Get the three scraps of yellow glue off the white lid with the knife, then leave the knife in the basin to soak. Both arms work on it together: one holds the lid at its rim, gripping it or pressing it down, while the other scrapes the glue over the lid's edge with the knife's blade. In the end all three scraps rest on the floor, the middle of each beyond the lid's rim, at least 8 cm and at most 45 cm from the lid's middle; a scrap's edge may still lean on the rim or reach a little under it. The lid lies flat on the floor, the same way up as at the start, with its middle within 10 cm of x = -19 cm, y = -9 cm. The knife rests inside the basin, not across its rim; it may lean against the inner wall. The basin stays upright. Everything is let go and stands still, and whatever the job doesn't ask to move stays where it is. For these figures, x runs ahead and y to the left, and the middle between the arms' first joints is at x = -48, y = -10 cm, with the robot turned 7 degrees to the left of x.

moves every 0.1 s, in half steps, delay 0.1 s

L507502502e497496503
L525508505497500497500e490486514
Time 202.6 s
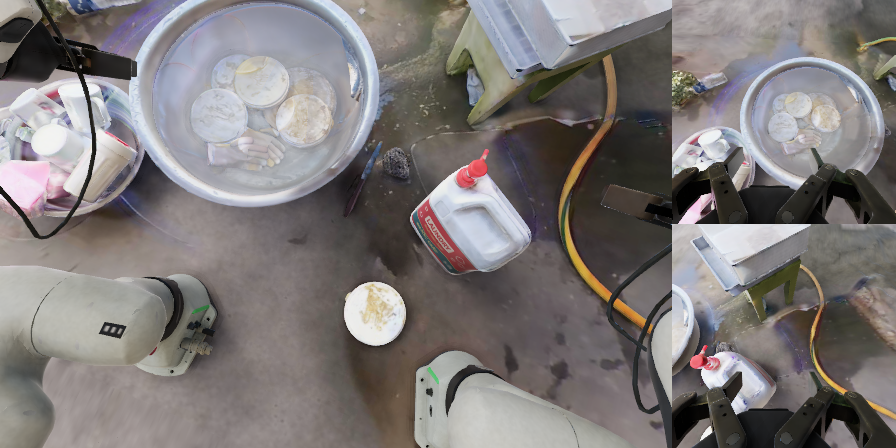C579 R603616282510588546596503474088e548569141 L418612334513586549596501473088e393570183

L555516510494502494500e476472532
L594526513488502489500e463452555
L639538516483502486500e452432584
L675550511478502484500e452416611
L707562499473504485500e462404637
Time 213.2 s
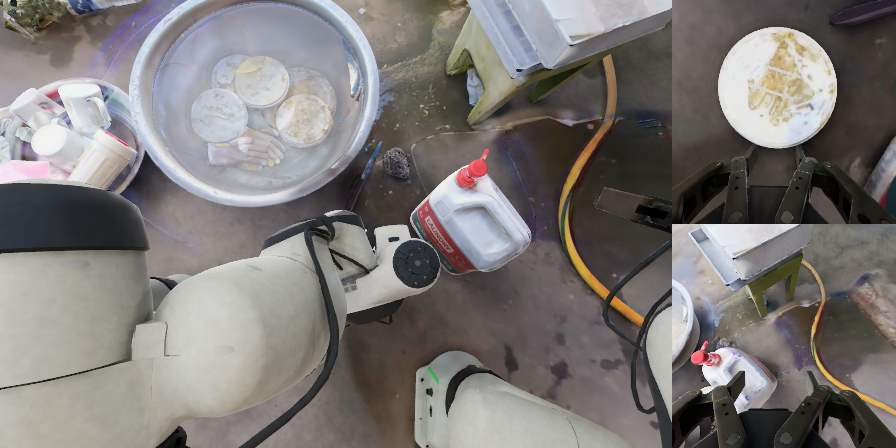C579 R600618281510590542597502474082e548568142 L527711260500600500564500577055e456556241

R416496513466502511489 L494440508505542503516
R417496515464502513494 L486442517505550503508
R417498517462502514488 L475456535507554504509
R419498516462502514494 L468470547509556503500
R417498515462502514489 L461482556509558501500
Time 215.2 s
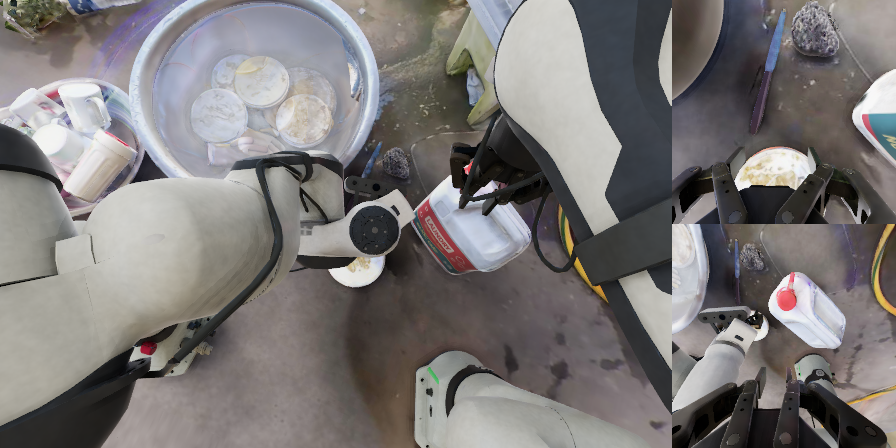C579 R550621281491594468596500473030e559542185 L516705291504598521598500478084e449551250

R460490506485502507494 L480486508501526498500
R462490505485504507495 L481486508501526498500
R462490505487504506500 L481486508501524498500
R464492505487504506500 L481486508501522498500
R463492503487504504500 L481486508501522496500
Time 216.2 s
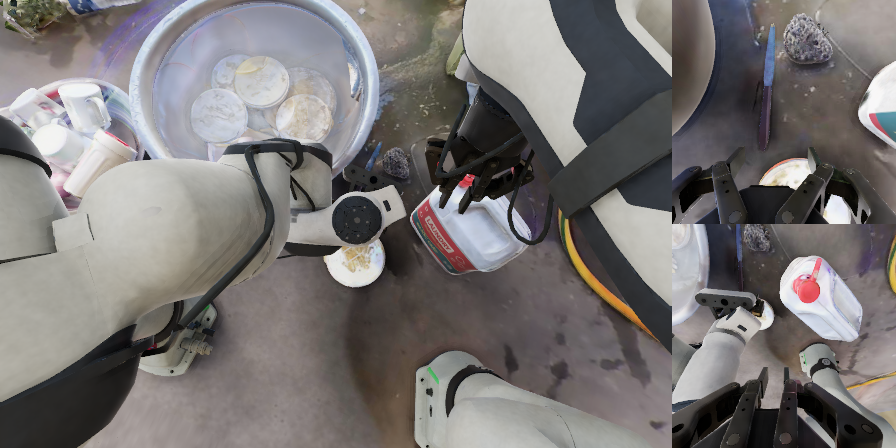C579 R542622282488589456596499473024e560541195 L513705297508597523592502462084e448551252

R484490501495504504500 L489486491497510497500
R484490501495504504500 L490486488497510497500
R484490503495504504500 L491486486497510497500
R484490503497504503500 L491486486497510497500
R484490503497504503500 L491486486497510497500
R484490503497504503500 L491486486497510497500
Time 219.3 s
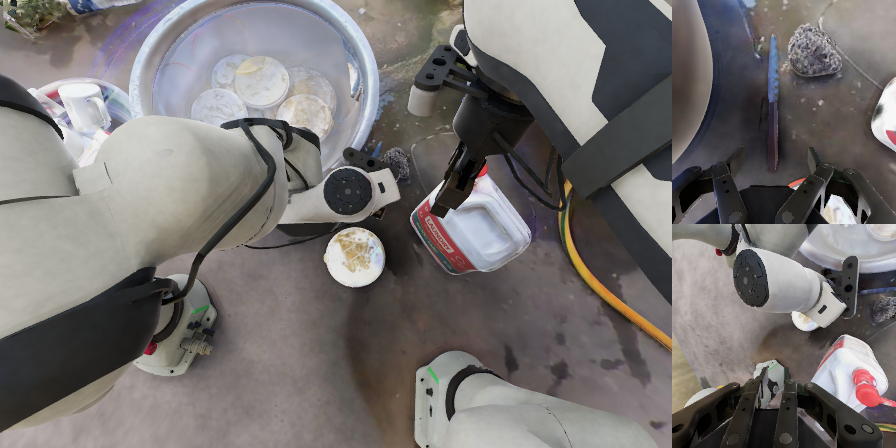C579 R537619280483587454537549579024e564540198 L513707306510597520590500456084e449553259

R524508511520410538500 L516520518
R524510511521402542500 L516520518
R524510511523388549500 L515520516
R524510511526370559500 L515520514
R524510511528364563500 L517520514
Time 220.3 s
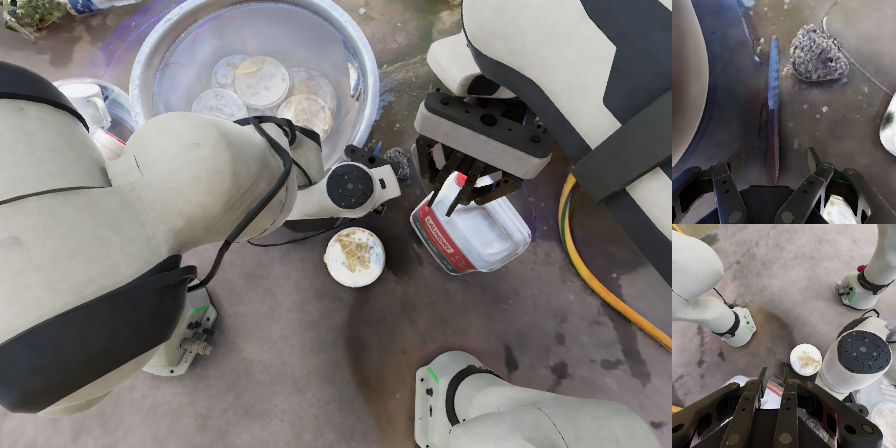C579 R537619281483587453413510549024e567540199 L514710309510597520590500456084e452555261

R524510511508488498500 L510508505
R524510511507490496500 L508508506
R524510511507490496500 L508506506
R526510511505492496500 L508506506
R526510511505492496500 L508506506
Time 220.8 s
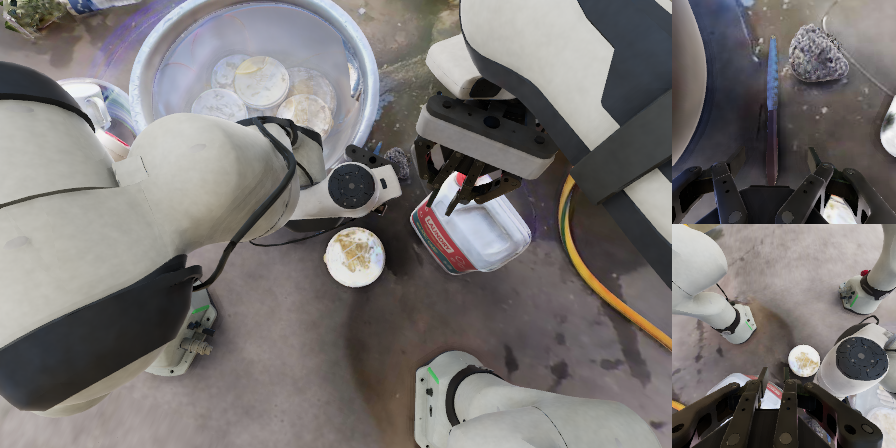C579 R537619281483587453411508546024e567540199 L514711309510597520590500456084e453555261

R526510511505492496500 L507506504
R524510509505492496500 L507506504
R524510509505492494500 L507506504
R524510509505492494500 L505506503
R524510509505492494500 L505506503
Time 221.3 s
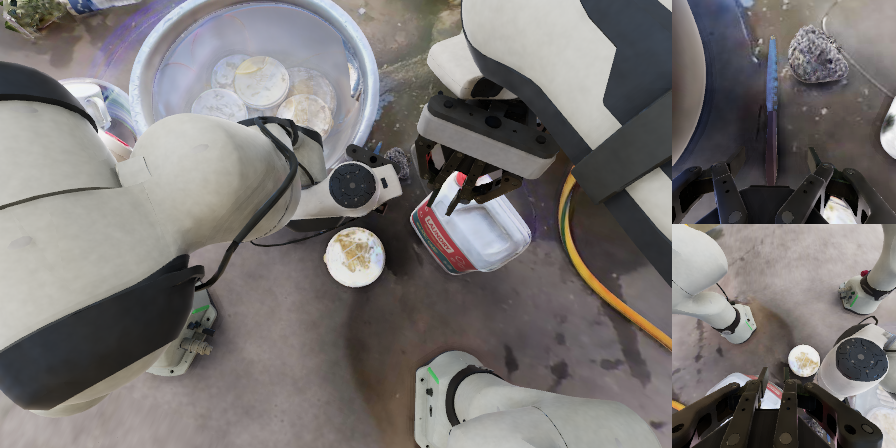C579 R537619281483587453411507546024e567540199 L514711309510597520590500456084e453556261

R524510509505492494500 L505504503
R526510509506492494500 L505504503
R519508509505494496500 L505504503
R512506507 L505504503
R509504503 L505504503
R509504503 L505504503
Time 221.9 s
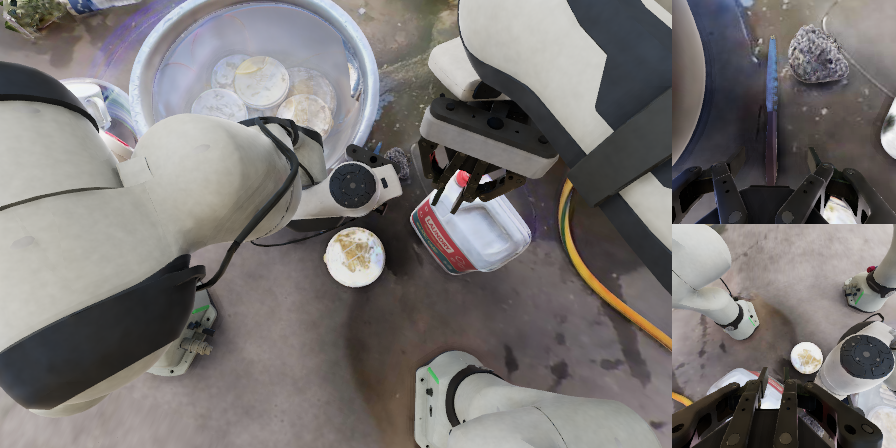C579 R539620282486588454411509544024e567540199 L514711309510597520590500457084e453556261

R509504503 L504504501
R507504504 L502502501
R507504504
R507504502
R504504501
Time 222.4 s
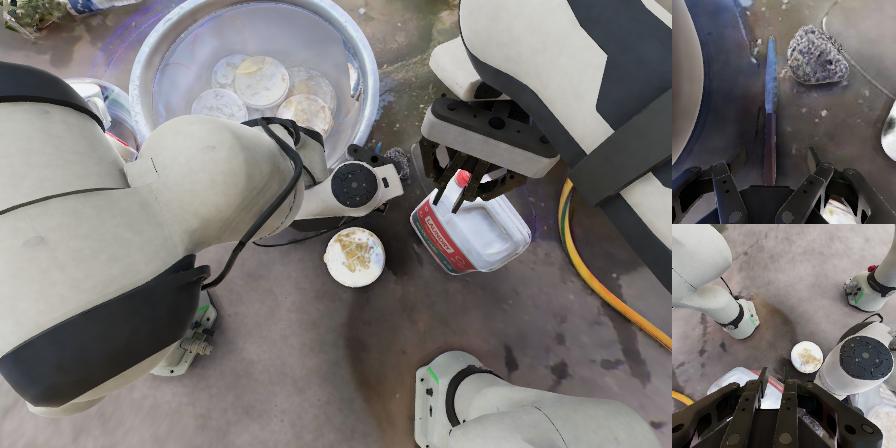C579 R539620282486588454410508544024e567540199 L515712310510597520590500457084e454556261

R504504501
R504504501
R504504501
R504504501
R504504501
R502504499
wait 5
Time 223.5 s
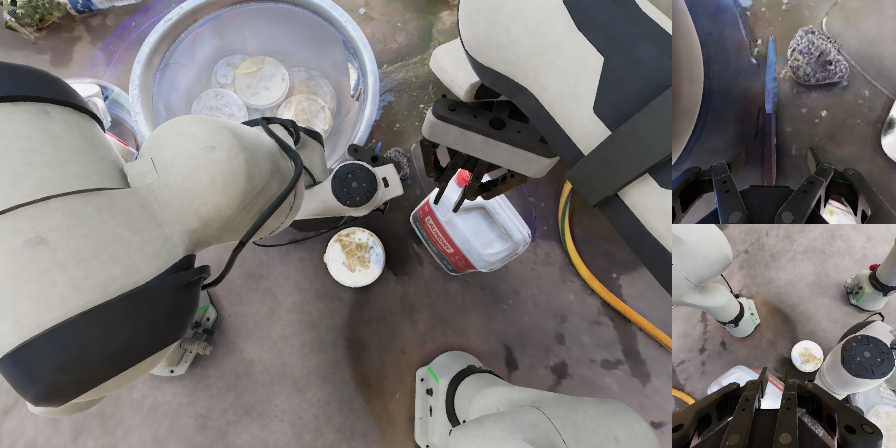C579 R540621282487588455410508543024e567540199 L515712310510597520590500457084e454556261

hold
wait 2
L499500498500502500486
L499502498500502500486
L499502498500500500460
L499502498498500501460
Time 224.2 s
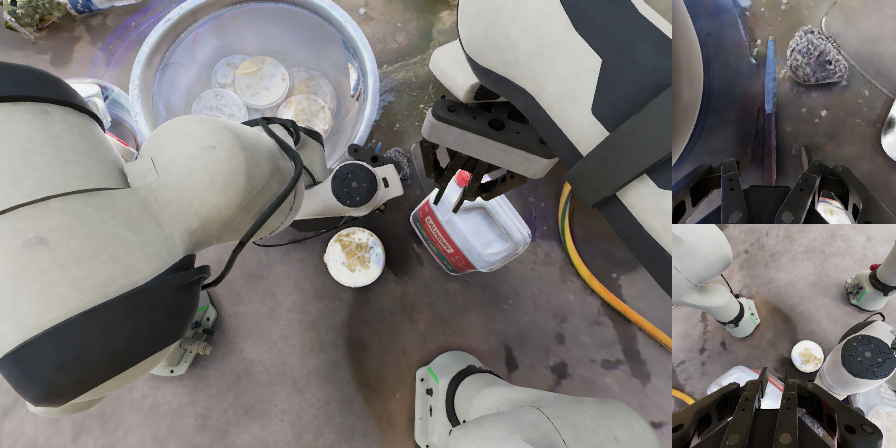C579 R540621282487588455410509543024e567540199 L515712310510597520590500456071e454556261

L499502498500500500460
L499502498500500500460
L498502501500500500462
L498502501500500500471
L498502501500500500486
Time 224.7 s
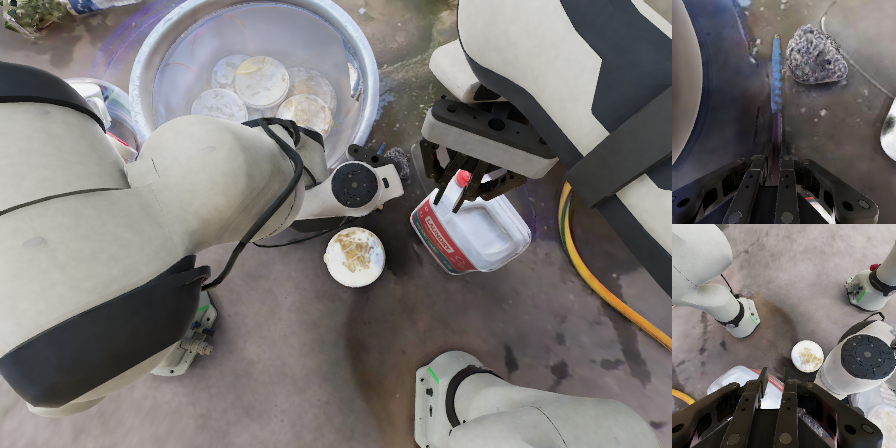C579 R540621282487588455410509543024e567540199 L515712309510597520590500456015e454556261

L498502501500500500486
L498502501500500500486
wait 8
L496486493
L494472487
L490458474
L486444460
L477432438498504501490
L469428420496506499490
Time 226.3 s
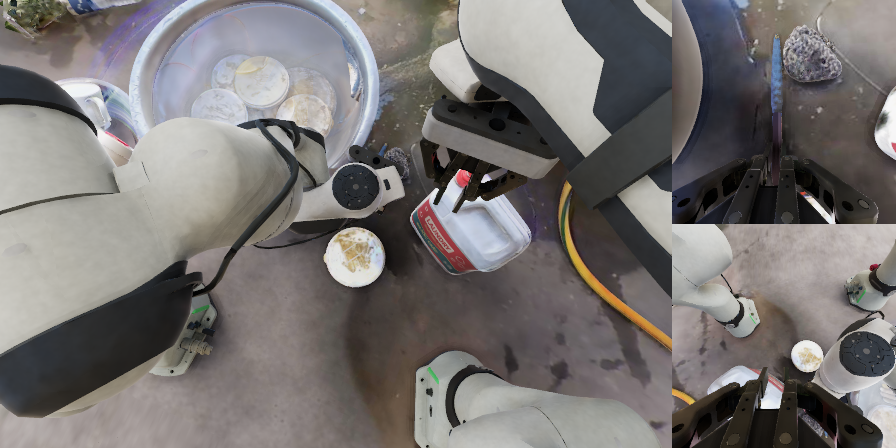C579 R540621282487588455410508543024e567540199 L515710307510597520589500455015e452555260

L469440432
L465446425496506499490
L463452419496508499490
L469460426496506499490
R479518506501494504500 L468466418494510500490
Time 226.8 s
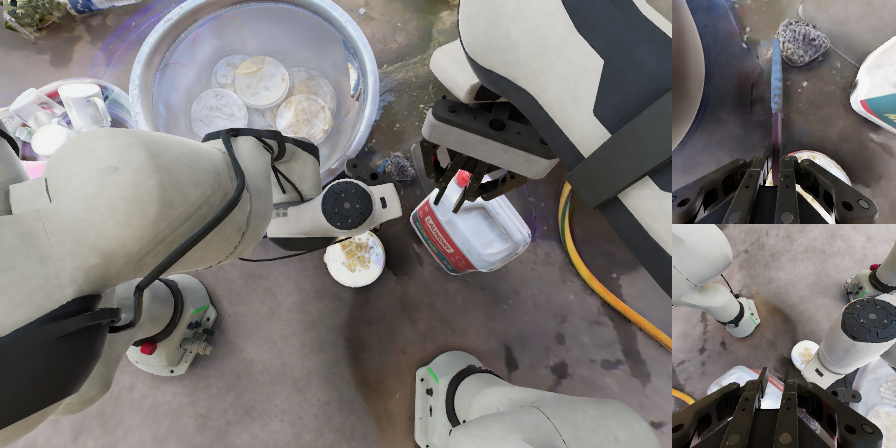C579 R540621282487588455410508543024e567540199 L512703297511598518586500450015e443549256

R456536513502486506500 L467470412494514500490
R444542515500484506500 L470474415494516500490
R430556517498482507500 L467474407492520500490
R423564522497480509500 L466474404492524500490
R428562524497484509500 L469476413492522500490
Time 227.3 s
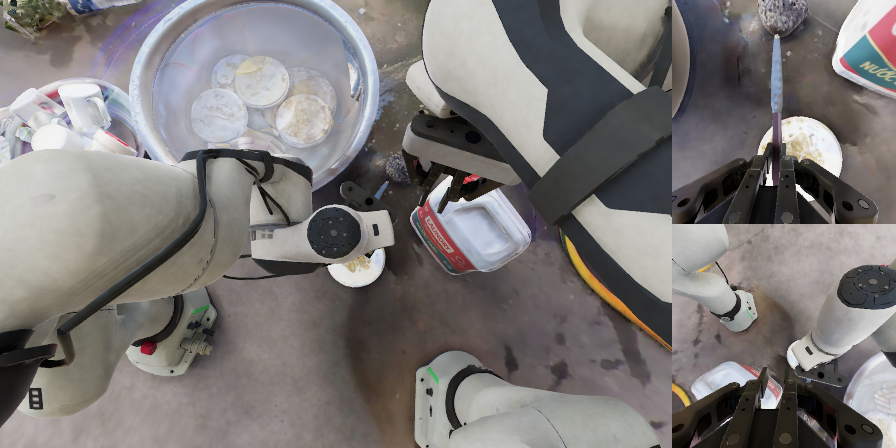C579 R536625283489590457407506536024e567540199 L509701283512598513582498443015e437546253

R431572521495486510500 L467476407492524500490
R432580519495488510500 L466476404492524500490
R440574514493492511500 L469478413492522500490
R447580510493494511500 L469478411492522500490
R452586506493496511500 L468478409490522501490
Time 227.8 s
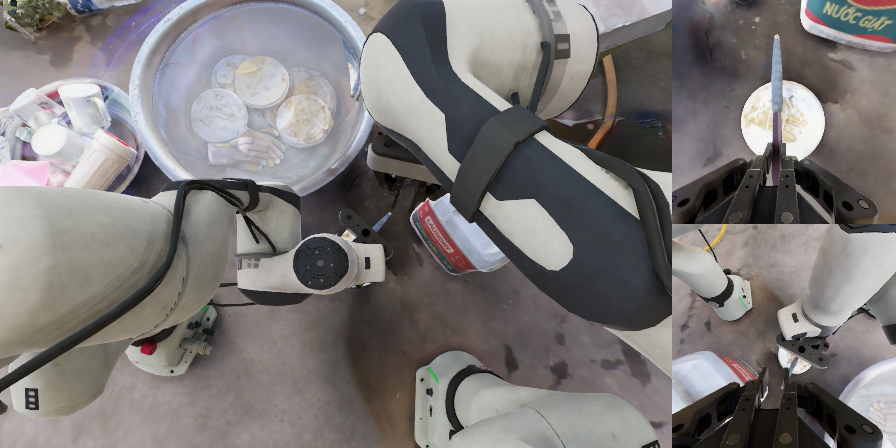C579 R527639286492590457403504525024e564541207 L505700266512599507571496430015e431544249

R456586505493498511500 L469478413492522500490
R461594502494500508500 L469478411492522500490
R464598498494502506500 L469478411492522500490
R465602496494504506500 L467478412490524501490
R468574497492504507500 L474480435492516500490
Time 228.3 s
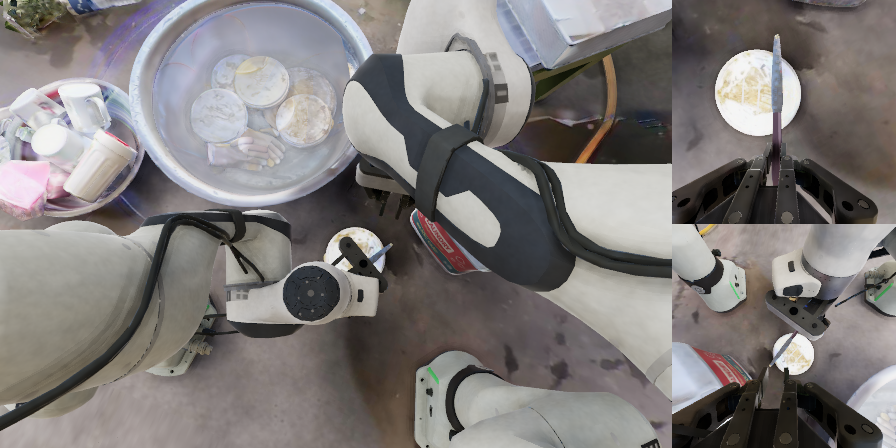C579 R524655286492590457403502522024e562541213 L501699252511599501561494421015e427542246

R468576497492504507500 L479480458493510498490
R468580499494504508500 L485482479495504497490
R466594498494504508500 L488482489
R468574497494504506500 L489484491
R469580495492504507500 L489484491
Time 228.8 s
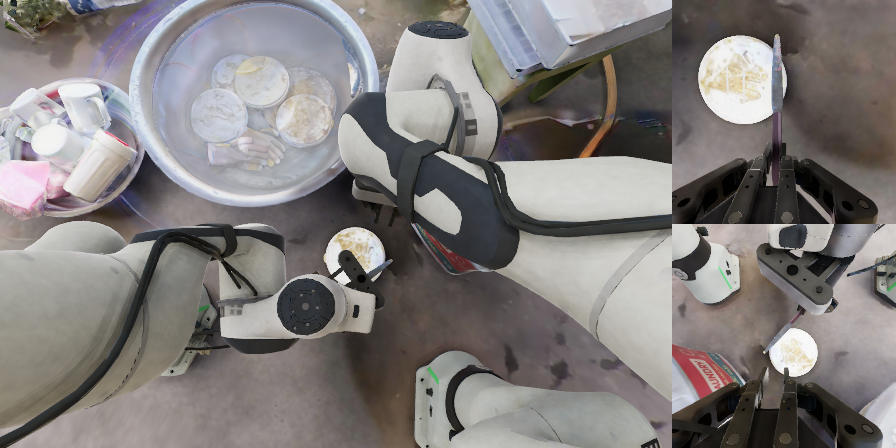C579 R523669285492590457402502522024e561543219 L499699246510599498556493418015e425542245

R468584497494504506500 L489484491
R467594495494504506500 L491484490
R469604493494504506500 L491484490
R469604493492506507500 L491484490
R471590494492506507500 L491486492
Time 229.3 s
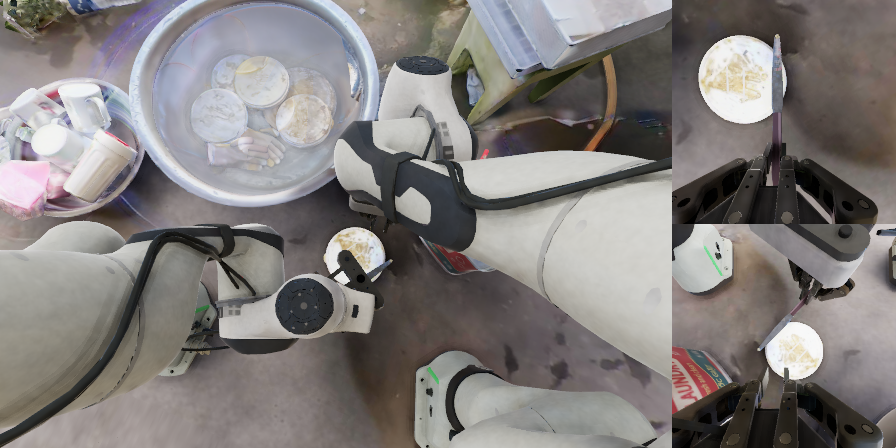C579 R523683284493590457402502521024e558545227 L499698246511599498556492418015e424542245

R472578496492506507500 L491488492
R472564498494506506500 L491490492
R473554500494506506500 L493490492
R473542500494506506500 L493490492
R474536497494506506500 L493490492
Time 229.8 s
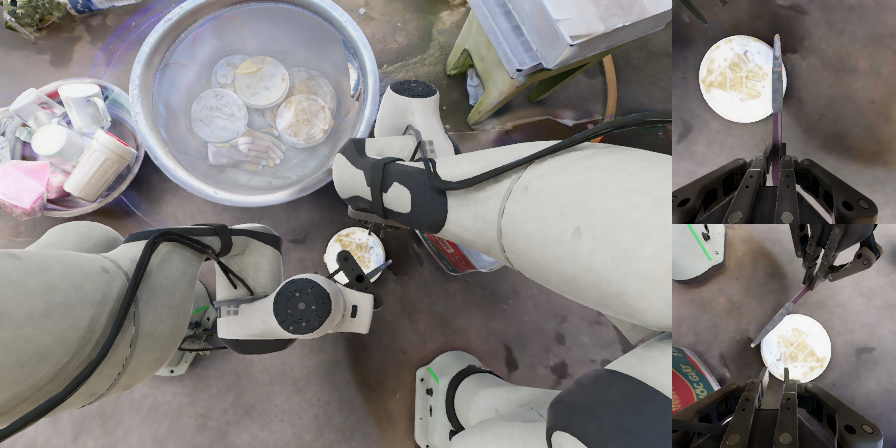C579 R523695284493590456402502521024e556549235 L499698246511599498556492418015e423542245

R473534500494506506500 L493490492
R473534500495506506500 L493490492
R473534500495506506500 L494490494
R474536497494506506500e507522542 L495492497
R476536497494506506500e511522543 L498494501
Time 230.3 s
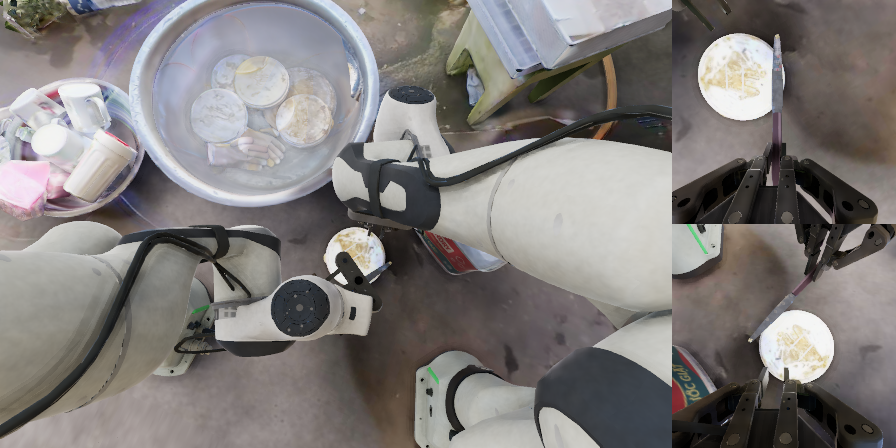C579 R523699284493590457402502521024e555550237 L498697245511599497556491418015e422541245

R479532498494506506500
R485526500495506504500
R488520502494506502500
R487516500494506502500 L501504502
R487514500494504502500 L501504502
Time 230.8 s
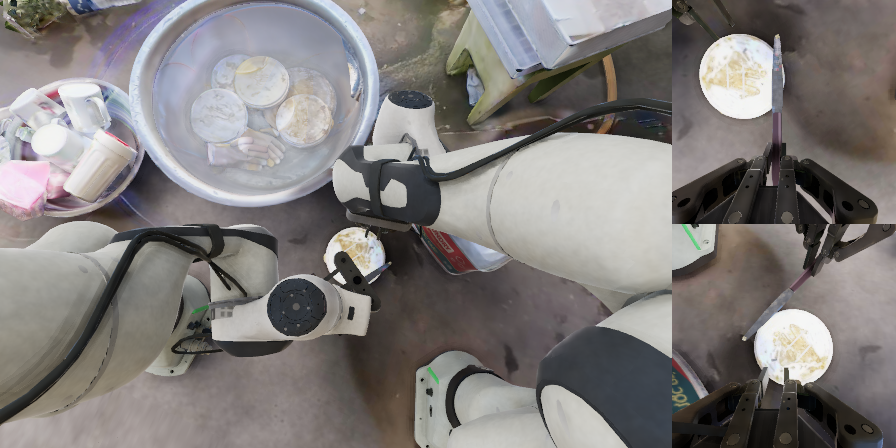C579 R521701283491589456402500522024e557551240 L498696245512599496556491418015e420541246

R487514500494504502500 L501504502
R487514500494504502500 L501504502
R487514500494504502500
R487514500494504502500
R488514502494506502500
R489512505496506501500
R492506507
R492502507
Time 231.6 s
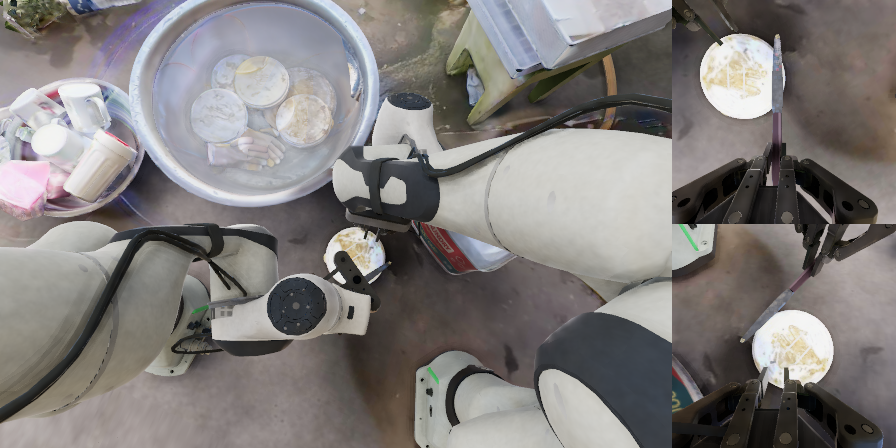C579 R521703283490588455402500522024e557552241 L498696245512599496556491418015e420541246

R491500505
R491498505
R491498505
R491498505
R491498505
R493498504
R492500502 L504500501
R494500502 L506500500
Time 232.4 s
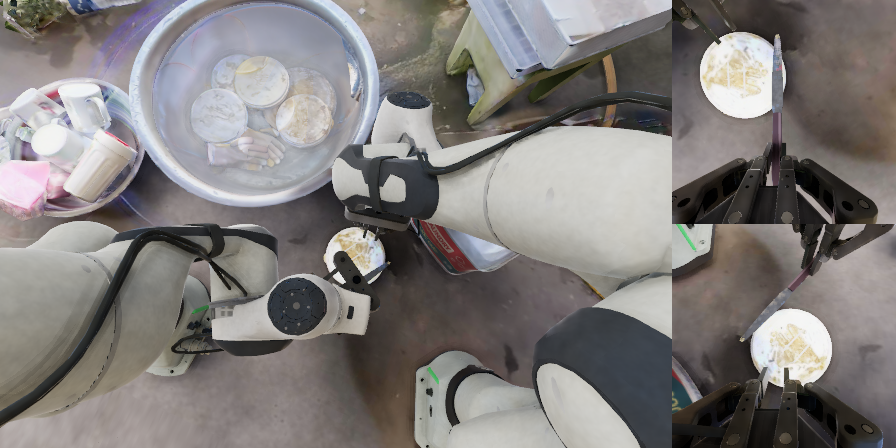C579 R520703283490589455403500523024e557553242 L497697245511599497556491418015e421541246

R496500499 L506498500
R496500501 L506498500
R496500501 L506498500
R496500501 L506498500
R496500499 L506498500
R496500499 L506498500
L506498500
L504500501
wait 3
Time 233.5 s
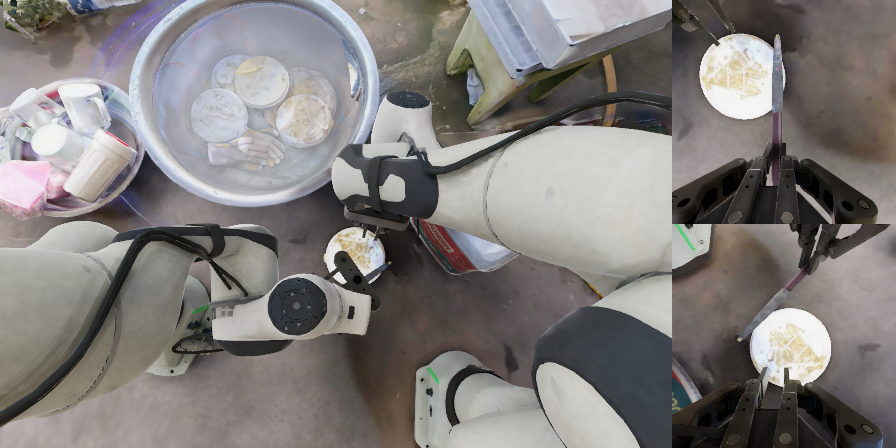C579 R520703284489589455403500524024e557553242 L498697245512599497556491418015e421541246

hold
hold
hold
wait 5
R500510500 L499506498
R499520498 L501512498
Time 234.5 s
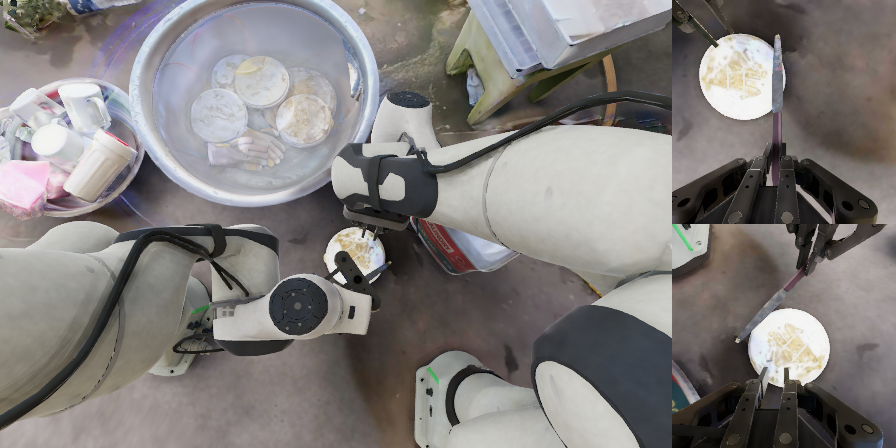C579 R520703284489588455403500524024e557553243 L498697245511599497556491418015e422541246

R500528500 L499518498
R499534502 L500524500
R497534505 L500526500
R498532507e515518529 L502526501
R500530506e521516527 L502528501
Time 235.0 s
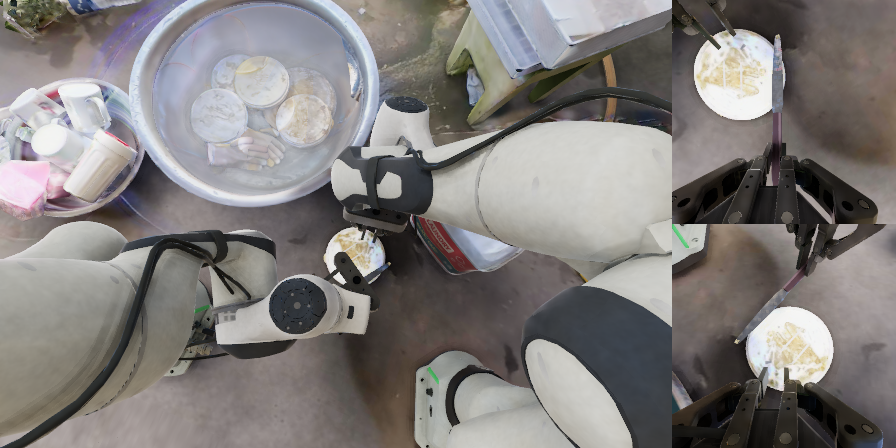C579 R519707283488588453403500525024e557555245 L498700245512599496556490418015e425542244

R504528507 L502528501
R513520509503496497500 L502528499
R513516509505496494500 L501526498
R513518509505494494500 L501520496
R513518509505494494500e519510515 L498522494
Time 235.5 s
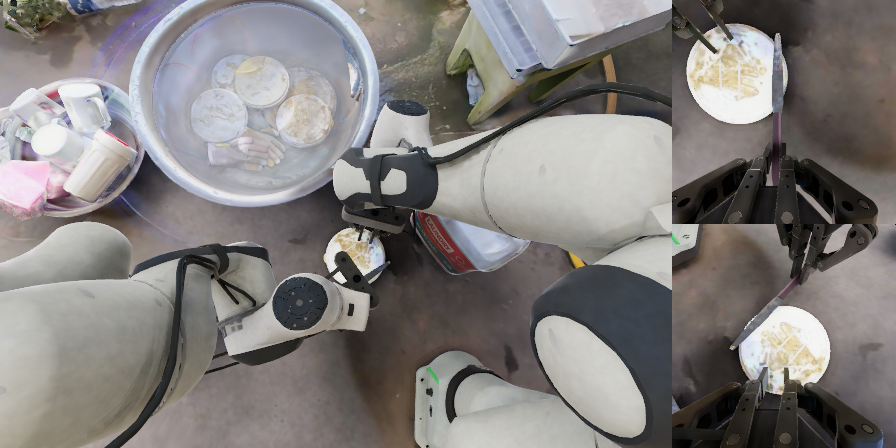C579 R518708282486587453403498526024e559556248 L498704246512599497556490418015e432544242

R513518509505494494500e522510516 L498522494
R513518509505496494500 L497522497
R513518509505496496500 L497522497
R513518509505496496500 L498518499
R513518509506496494500 L498512499
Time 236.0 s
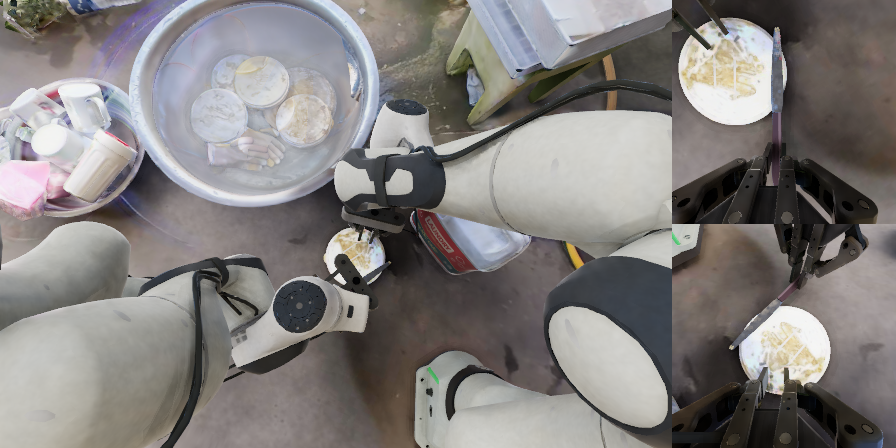C579 R518708282486587452403498526024e561557249 L499707245513599497556490418015e436545240

R513518509506494494500 L498508499
R513518509506494494500 L498504499
R513518509506494494500 L498504499
R513518509506496494500 L498502499
R513518509506496494500 L498502499
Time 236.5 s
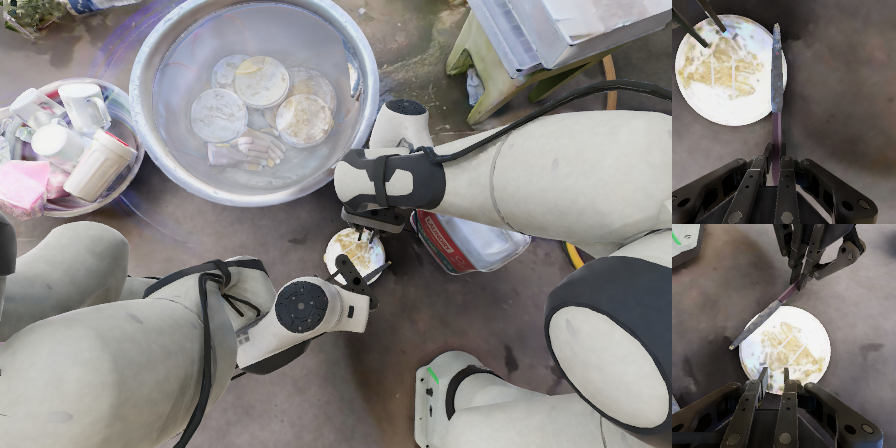C579 R518708282486587452403499526024e561557249 L498708245512599497556491418015e438546240

R513518509506496494500 L498502499
R513518509505496496500 L498502499
R513518509505496496500 L498502499
R513516509505496496500
R513516509505496496500
R513516509505496496500
R513516509505496496500
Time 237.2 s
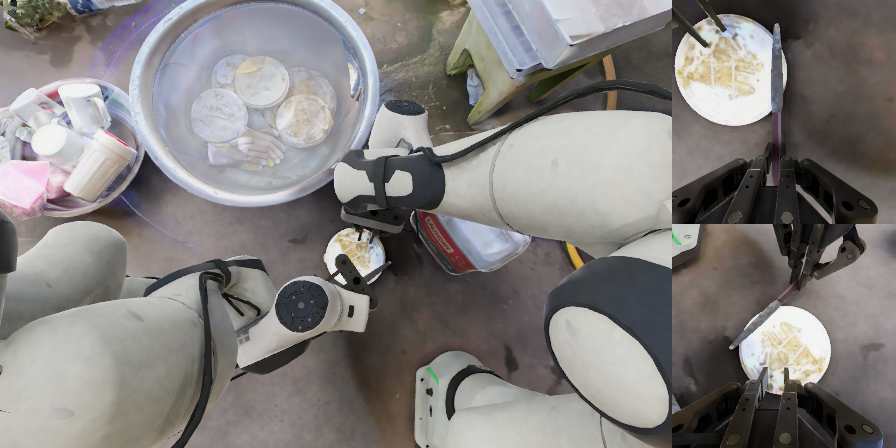C579 R518709282487587453403499525024e561557249 L499708245512599497556491418015e438546240

R513516509505496496500
R513516509505496496500
R513516509
R513516509
R513516509
